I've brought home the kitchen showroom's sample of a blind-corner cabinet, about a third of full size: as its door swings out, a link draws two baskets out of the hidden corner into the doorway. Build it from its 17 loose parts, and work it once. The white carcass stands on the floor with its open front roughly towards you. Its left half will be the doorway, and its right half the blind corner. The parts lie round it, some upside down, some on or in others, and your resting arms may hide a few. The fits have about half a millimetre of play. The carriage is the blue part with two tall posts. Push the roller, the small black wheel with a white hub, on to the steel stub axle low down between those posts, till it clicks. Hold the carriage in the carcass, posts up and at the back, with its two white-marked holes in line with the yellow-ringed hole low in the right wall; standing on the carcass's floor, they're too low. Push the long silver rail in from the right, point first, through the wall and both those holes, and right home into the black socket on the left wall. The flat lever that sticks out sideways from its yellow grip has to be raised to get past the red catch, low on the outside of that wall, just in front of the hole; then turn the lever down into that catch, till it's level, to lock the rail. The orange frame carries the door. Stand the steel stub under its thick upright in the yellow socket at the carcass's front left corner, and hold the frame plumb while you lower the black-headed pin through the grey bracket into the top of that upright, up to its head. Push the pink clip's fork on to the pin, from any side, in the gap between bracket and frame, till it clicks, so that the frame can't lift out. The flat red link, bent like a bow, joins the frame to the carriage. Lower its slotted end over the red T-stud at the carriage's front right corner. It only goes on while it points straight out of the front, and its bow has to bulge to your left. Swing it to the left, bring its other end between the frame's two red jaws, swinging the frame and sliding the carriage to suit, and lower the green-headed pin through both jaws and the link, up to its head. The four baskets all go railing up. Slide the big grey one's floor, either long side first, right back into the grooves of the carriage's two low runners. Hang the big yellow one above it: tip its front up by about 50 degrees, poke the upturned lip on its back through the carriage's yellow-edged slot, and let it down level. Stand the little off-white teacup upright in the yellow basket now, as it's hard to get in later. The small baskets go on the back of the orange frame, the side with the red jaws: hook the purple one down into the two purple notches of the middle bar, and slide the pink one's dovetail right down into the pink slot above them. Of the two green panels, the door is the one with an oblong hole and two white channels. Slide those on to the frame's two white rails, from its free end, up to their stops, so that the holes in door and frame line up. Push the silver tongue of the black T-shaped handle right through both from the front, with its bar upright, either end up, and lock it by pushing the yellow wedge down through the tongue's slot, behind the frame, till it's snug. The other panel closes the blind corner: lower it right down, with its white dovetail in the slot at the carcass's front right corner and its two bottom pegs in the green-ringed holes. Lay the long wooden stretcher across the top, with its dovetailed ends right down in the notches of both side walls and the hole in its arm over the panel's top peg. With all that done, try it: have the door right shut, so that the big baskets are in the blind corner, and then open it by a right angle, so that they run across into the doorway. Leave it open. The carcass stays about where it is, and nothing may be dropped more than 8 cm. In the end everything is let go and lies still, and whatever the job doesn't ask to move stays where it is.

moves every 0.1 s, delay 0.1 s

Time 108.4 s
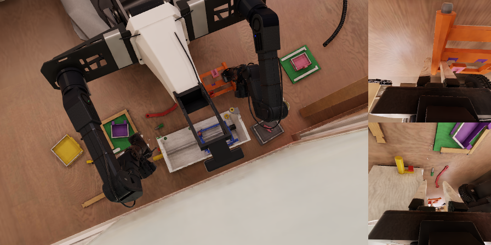C581 R458842282513592537443476579035 L549859359482595527409494459018

R494491506501489500500 L471479498504495509490
R494489509501488499500 L463474499505495511490
R497493506501492499500 L474480498503497508490
R497493506501491499505 L473483496504497508490
R496491506501488499505 L468483495506495509490
